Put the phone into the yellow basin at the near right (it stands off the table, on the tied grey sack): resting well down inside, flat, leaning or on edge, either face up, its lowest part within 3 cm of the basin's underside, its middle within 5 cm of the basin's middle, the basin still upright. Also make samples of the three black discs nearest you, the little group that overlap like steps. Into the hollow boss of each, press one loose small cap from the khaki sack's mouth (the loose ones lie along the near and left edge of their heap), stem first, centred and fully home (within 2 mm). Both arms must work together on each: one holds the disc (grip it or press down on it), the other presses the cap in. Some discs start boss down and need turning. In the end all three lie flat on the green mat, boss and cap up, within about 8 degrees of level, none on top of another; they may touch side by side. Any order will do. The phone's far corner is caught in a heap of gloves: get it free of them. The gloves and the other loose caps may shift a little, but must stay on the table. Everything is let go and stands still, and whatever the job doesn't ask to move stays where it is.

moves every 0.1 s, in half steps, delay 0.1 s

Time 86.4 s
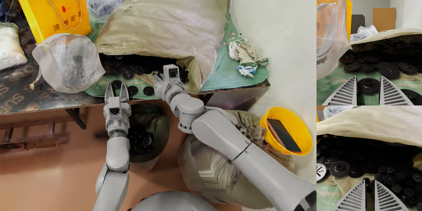C560 R516638371478554581596499527015e577570231 L472640360483519597599503516043e471585203

R506486483 L510474497
R506482479 L519472496
R511480475 L523470496
R510488485 L543480495498514500490
R510500497 L561490493498528500490
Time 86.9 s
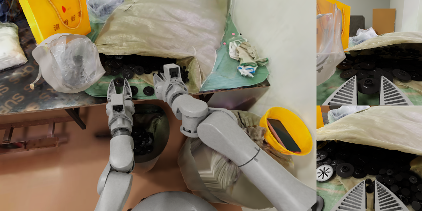C560 R516633367478554581596497528015e583576228 L477635359485519597599502515043e469586199

R507490489493488505500 L562496489498532500490
R503478476489472509500 L562498489498532502490
R509472475489466509500 L561496491498532502490
R511470475491466507500 L561494491498532500490
R508464479491466507500 L561490493498532500490
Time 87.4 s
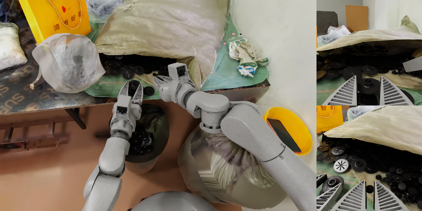C560 R513630360459557571588503548015e594578230 L493635356512522597599502487043e463585196

R504466482491468507500 L559488496498530500490
R505476492495480506500 L534488500500520500490
R497490494498490502500 L526492501500516500490
R487498491 L530494499500516500490
R483500490498496502500 L528490499500516500490
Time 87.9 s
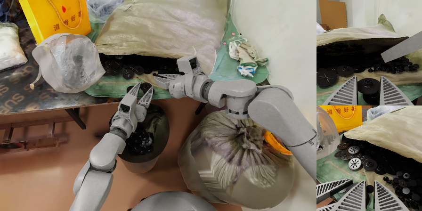C560 R514624357445559560577508563015e603575236 L505635354533524591594501466043e459582198

R483502490 L522488500502514500490
R489500493 L514490504502508500490e503500506
R487500495 L506490505e506504501
R484504496 L504494502
R484504496
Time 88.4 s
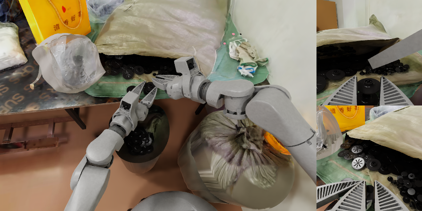C560 R511625355444559558576509564015e602575236 L509633354540524589591501459043e459581200

R486500498
R488500501
R488502501
R490502501
R492500501
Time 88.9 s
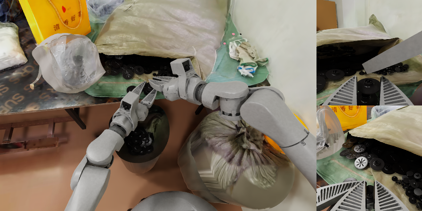C560 R508626355444559558576509564015e601575236 L509633354540524589591501459043e459581200

R496498502
R498496504
R498496504
R498496502
hold
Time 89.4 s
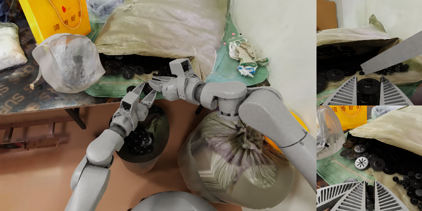C560 R508626355444559558576509564015e600575235 L509633354540524589591501459043e459581200

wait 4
R500504498506498497500
R502508496513498493500
R505510494509500495500
R503510494506500497500
R502510496509500495500
R503514494506500497500
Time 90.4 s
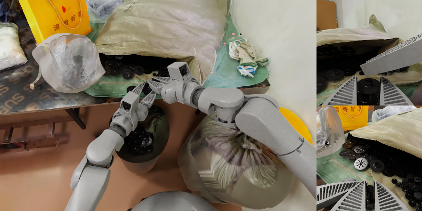C560 R508627354446556562576501565015e602577233 L509633354540524589591501459043e459581200

R502514496
R502512498
R502514498
R500514498
R500514498
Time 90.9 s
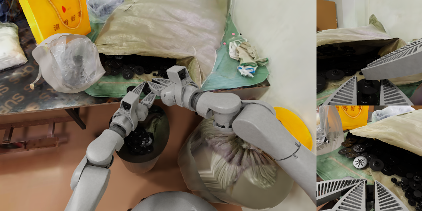C560 R508629354446555564576499565015e602579232 L510633354540524589591501459043e459581200

R498516498
R498516496
R500514496
R500510496
R500508496
